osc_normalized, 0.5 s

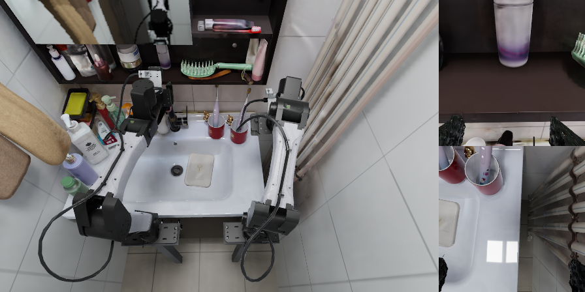R 275 -235 309, 49 -1 -87, 1 -100 2, 94. L 430 139 356, 98 -3 -21, -4 -100 -2, 64. Camera -191 -49 917, 54 -3 -84, -2 -100 2

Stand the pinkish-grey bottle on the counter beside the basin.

[0.000, 0.000, 0.000, 0.000, 0.000, 0.000, -1.00, 0.003, 0.008, 0.006, 0.003, -0.004, 0.004, -0.38]
